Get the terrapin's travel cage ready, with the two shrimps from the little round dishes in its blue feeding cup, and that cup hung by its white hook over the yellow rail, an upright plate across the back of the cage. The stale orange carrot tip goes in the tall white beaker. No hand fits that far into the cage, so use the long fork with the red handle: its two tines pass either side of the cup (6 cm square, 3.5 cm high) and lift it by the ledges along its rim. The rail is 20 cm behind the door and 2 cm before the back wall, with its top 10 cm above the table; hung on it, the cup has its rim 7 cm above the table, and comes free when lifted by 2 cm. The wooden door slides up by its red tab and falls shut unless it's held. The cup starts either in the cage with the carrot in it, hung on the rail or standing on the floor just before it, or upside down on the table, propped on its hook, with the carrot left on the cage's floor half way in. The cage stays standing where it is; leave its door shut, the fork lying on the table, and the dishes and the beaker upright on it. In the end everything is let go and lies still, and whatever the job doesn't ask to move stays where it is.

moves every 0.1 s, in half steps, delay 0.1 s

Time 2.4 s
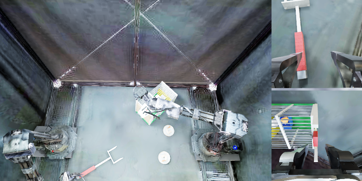C563 R510733337477594526425500433041 L424774243564572527463498593055

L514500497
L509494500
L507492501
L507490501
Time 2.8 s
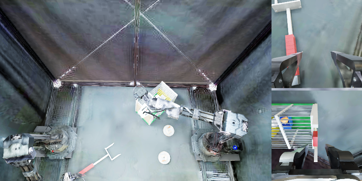C563 R510733337477594526425500433041 L426775243566570527463499593055

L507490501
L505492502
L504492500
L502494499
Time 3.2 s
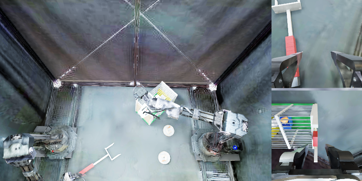C563 R510733337477594526425500433041 L426775243566570528463499593055

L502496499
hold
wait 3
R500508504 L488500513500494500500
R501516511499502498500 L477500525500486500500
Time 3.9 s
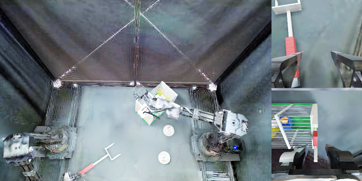C563 R509733338477594526425500433041 L426774243566570528462499593055

R501530511 L460500545500476500500
R504538512 L445502559501470502500
R504534507 L452502551503476501500
R506538504 L471520541503484501500
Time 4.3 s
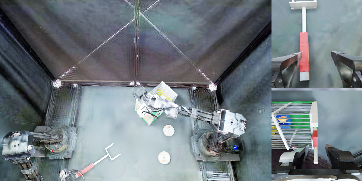C563 R508736339476594526425500434041 L421774250562570536449501586055

R506540504 L488536538503490501500
R508538503 L497546530504494503500
R508532503 L506548526
R510520502 L508540521
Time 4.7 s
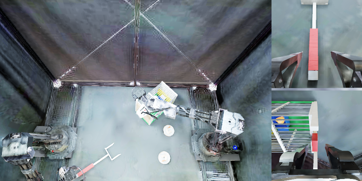C563 R508741340476594526426500433041 L419778254560570539444502583055

R510514502 L506532517
R512512501 L501520515
R511512499 L498512514
R509510500499502498460 L497510513
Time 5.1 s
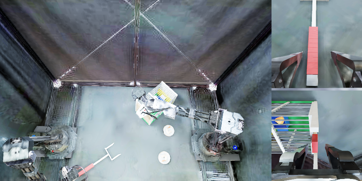C563 R507742340476594526426500433041 L420782254559570539444501583055

R509510500499502498460 L497508513
R507506501499502498474 L497508513
R503506496499500498488 L496508513
R503506496499500498487 L497506508
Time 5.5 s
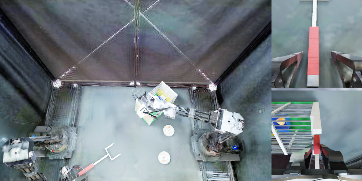C563 R508743341477594526425500434014 L420783255559570540444500583055

R503504496499500498487 L499504507
R503486496 L498502505
R503468496
R502440499
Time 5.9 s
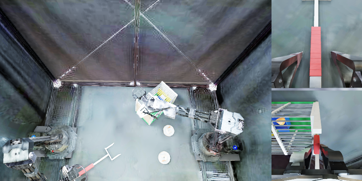C563 R508742341478594526425500434014 L420783256559570541444500583055

R502416499
R502428499
R502422499
R500416500
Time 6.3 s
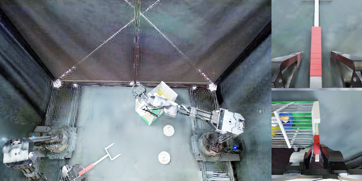C563 R509733340479594526425501434014 L420783256559570541444500583055

R500424500
R501428497
R499432498
R500434500
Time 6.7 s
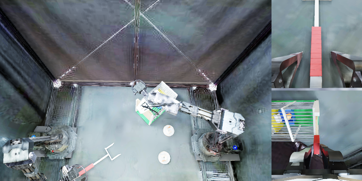C563 R508724340480595526425502434014 L420783256559570541444500583055

R500442500
R500454500
R500460500
R499464498
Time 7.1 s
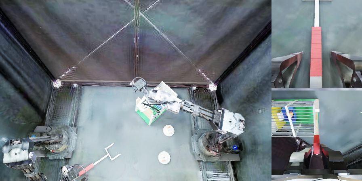C563 R509717340479594526425501434014 L420783256559570541444499583055

R500466500
R500468500
R500470500
R500470500
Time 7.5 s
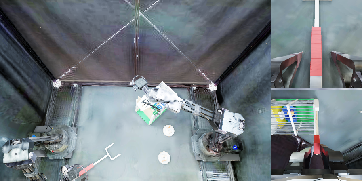C563 R509714340479594526425501434014 L420783256559570541444499583055

R499476498 L500500500500500500460
R500482500 L500500500500500500460
R500486500 L500500500500500500460
R499488498 L500500500500500500478
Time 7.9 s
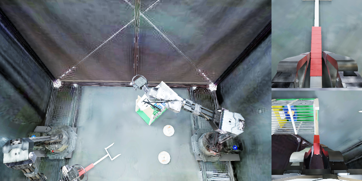C563 R509712340479594526425501434014 L420783256559570541443499582021

R498486501 L500500500500500500482
R499488498 L500500500500500500482
R500490500 L500500500500500500482
R500494500
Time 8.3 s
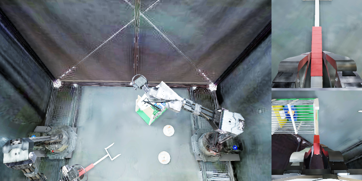C563 R509711340479594526425501434014 L420783256559570541443499582019

R500494500
R500496500
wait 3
L500486500
L500472500
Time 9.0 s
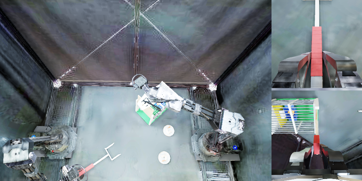C563 R509711340479594526425501434014 L420783256559570541443499582019

L520446517
L538430537499496498490
L568446564499492498490
L587468584501490497490
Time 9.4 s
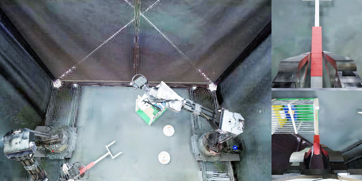C563 R509711340479594526425501434014 L424775260558570541443499582019

L593484592502490499490
L594488589499492498490
L592490586499494498490
L591490584500494500490
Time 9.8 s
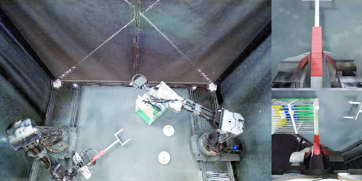C563 R509711340479594526425501434014 L439772276555570545437499578019

L589490579500496500490
L588490577499496498490
L572488551
L555490533
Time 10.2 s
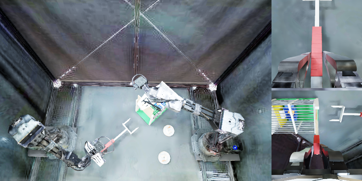C563 R509711340479594526425501434014 L453772291552571548433498574019

L534492510
L524492499
L517490494
L514490493
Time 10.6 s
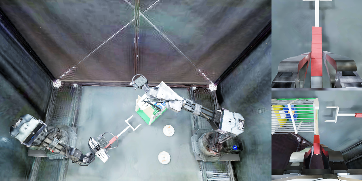C563 R509711340478594526425501434014 L457772295552571548433499574019

L514492493
L514492493
L511494495
L505496497
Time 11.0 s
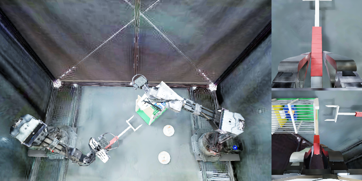C563 R509711340478594526425501434014 L458771294553571547434499575019

L504498498
hold
hold
hold
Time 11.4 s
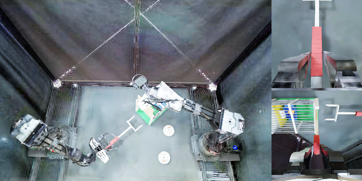C563 R509711340478594526425501434014 L458771294553570547434499575019

hold
L505508506500498500490
L512518510
L520526521499496498490
L527530527
L539522538
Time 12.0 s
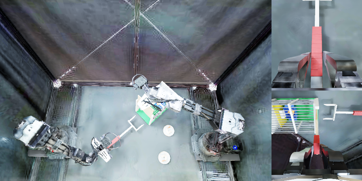C563 R509711340478594526425501434014 L461774296553570548434499575019

L550510546
L556502555
L556500555
L558498554
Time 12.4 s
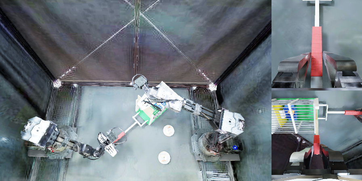C563 R509711340478594526425501434014 L469776304553570548433499574019

L559498551
L558498549
L555496548
L551496544
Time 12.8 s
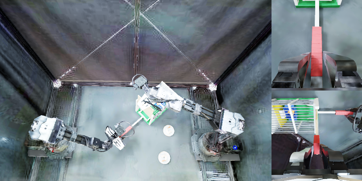C563 R509711340478594526425501434014 L479777313552570548433499575019

L550496542
L547496539
L544494538
L543492537
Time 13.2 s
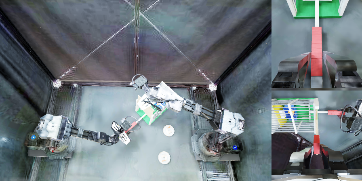C563 R509711340478594526425501434014 L488777320552571548434499575019

L543492537
L539492534
L533492530
L530492523
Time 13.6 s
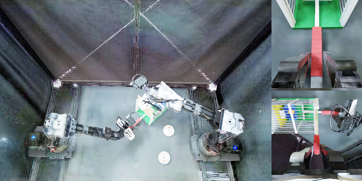C563 R509711340478594526425501434014 L494777326552571548434499575019

L520492513
L516492510
L516490510
L517490512
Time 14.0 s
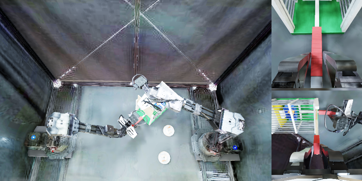C563 R509711340478594526425501434014 L497778329552571547434499575019

L515490513
L516490510
L517490512
L513490509
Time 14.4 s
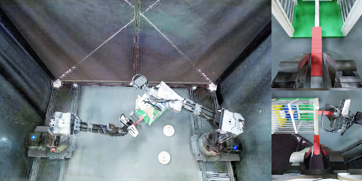C563 R509711340478594526425501434014 L500778331552571547434499575019

L510488506
L506490504
L505488502
L504488500
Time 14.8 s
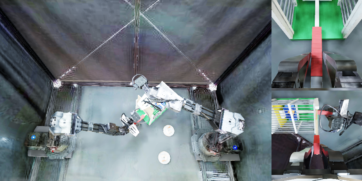C563 R509711340478594526425501434014 L500778331552571547434499575019

L504488500
L504488500
L504488503
L504490503
L503492501
L502492499
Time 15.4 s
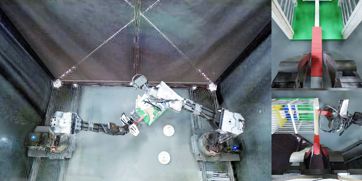C563 R509711340478594526425501434014 L501778332552571547433500574019

L502492499
L502496499
hold
hold
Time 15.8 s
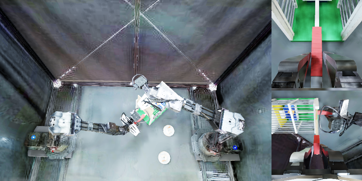C563 R509711340478594526425501434014 L501777332553570547433500574019

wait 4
L498492501
L498482501
L500470500
L499464498
L500464500
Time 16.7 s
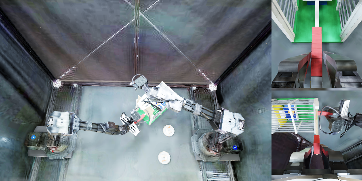C563 R509711340478594526425501434014 L501773332553571547433500575019

L501466497
L500478500
L502486499
L494494492
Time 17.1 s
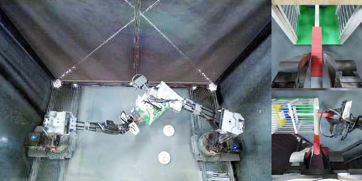C563 R509711340478594526425501434014 L501769332552571548433500574019

L487494484
L476496474
L468502467
L463504462
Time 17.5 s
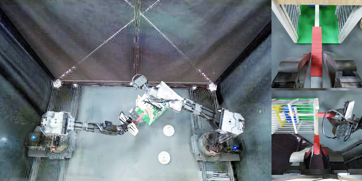C563 R509711340478594526425501434014 L499768330553570548432501574019

L460506460
L450506454
L443506448
L436508445
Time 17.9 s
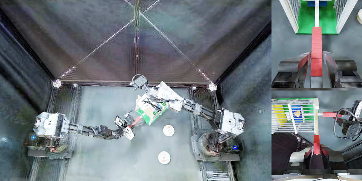C563 R509711340478594526425501434014 L492768323553570548432501574019

L434510444
L432510445
L433510446
L433510446
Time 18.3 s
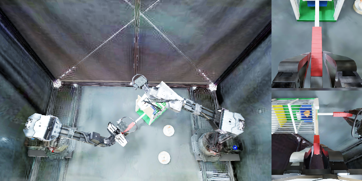C563 R509711340478594526425501434014 L481767312554570547433502574019

L431512447
L431512447
L433514451
L451514469
